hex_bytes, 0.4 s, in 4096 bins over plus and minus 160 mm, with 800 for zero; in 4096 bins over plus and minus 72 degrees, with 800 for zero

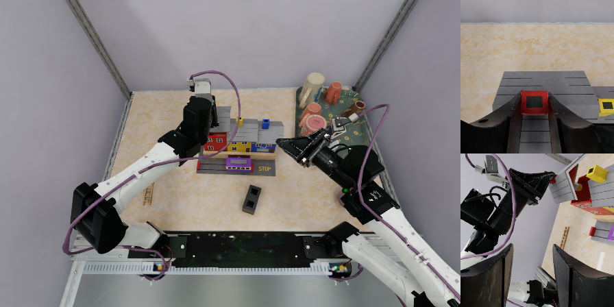R 130 538 339, -66 0 75, 31 91 27, 42. L -93 599 518, 7 28 96, 100 -6 -6, 24. Camera 863, -3 87 50, 100 3 0

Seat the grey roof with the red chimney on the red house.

8097E68038068027FC87968D8168B781A79383FFFF
